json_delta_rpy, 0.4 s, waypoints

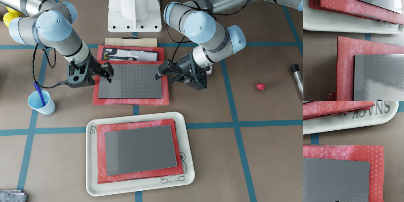R 428 -134 68, 0 26 -97, -3 -97 -26, 66. L 432 104 78, -2 -64 -77, -1 -77 64, 61. Camera 850 2 799, -41 7 -91, 6 100 5

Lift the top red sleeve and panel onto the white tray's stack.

{"right": {"position": {"x": 36.7, "y": 4.9, "z": 3.0}, "rotation": {"roll": 0.0, "pitch": -0.5, "yaw": 1.0}}, "left": {"position": {"x": 35.0, "y": 0.9, "z": 2.5}, "rotation": {"roll": -0.5, "pitch": -0.4, "yaw": 0.5}, "grip": 0.68}}
